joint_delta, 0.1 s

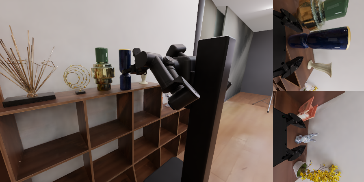R joints 45 -20 -40 -131 -32 31 20, 344 -453 223, 88 5 -48, 6 -100 1, 80. L joints 49 23 111 -161 109 60 -14, 264 327 532, 91 -27 -30, -28 -96 1, 105. Camera -498 862 614, 76 -60 -24, -62 -79 0

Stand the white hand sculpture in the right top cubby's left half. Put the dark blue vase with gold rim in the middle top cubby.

R457514584655563368516499
